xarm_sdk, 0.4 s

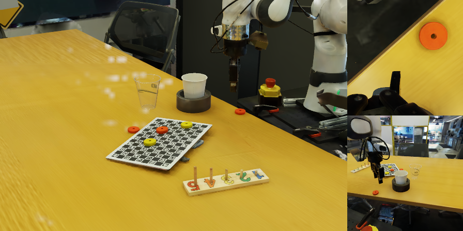R 339 -57 92, -2 1 -100, 51 86 0, 68. Camera 1057 1198 614, -34 -85 -40, -93 37 0
arm.set_servo_cartesian([338.6, -56.9, 91.9, -179.8, -1.5, 149.1])
arm.set_gripper_position(682)

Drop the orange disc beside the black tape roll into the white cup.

arm.set_servo_cartesian([322.0, -41.3, 62.0, -180.0, -0.1, 149.2])
arm.set_gripper_position(688)
